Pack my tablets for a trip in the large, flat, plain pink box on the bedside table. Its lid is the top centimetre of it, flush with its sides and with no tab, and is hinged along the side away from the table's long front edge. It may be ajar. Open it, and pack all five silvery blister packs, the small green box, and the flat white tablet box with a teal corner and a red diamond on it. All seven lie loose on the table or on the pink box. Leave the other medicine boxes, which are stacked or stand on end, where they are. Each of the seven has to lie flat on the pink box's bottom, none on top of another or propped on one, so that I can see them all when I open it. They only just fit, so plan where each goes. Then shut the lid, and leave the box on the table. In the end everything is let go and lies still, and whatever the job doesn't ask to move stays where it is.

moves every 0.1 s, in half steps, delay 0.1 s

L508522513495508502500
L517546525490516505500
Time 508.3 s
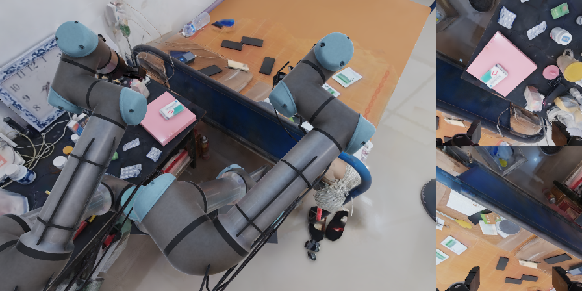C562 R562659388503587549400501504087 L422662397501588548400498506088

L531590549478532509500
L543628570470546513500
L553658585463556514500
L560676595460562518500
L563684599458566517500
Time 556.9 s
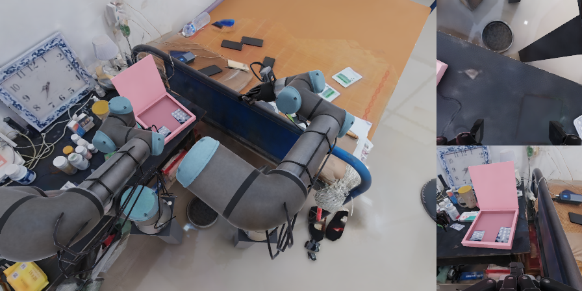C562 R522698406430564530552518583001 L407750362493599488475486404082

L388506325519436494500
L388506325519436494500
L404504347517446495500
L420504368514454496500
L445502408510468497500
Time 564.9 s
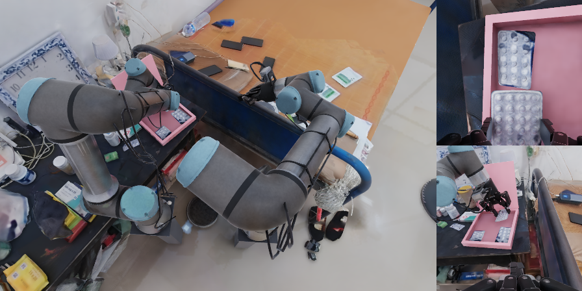C562 R522698406430564530552518583001 L434752440519596520434528430064

L501550522
L503540516
L503532510
L502520507
L501512504
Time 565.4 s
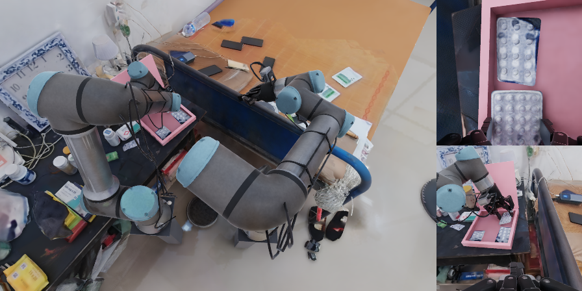C562 R522698406430564530552518583001 L434759443519596520434528430064

L501506503
hold
hold
hold
hold
L500500500502502501514
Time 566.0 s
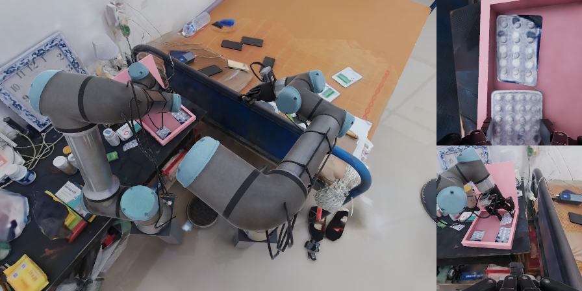C562 R522698406430564530552518583001 L434760443519596520435528430064

L500498500502502501509
L500498500500502500509
L499500497500500500509
L499500497500500500509
hold
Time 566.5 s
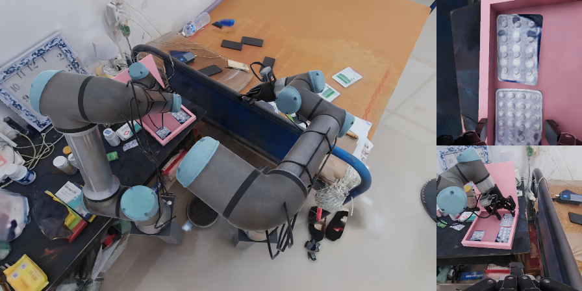C562 R522698406430564530552518583001 L434760444519596521434528430072

hold
hold
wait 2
L495474496
L489448490
L472420460497502501500
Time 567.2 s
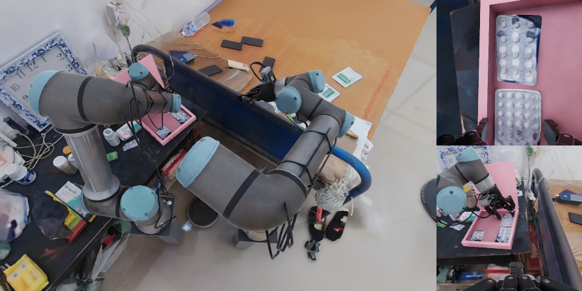C562 R522698406430564530552518583001 L433758443519596521434528430072

L455400435497504503500
L434416398495510507500
L420442368492516510500
L408470342491522514500
L398490326488524515500
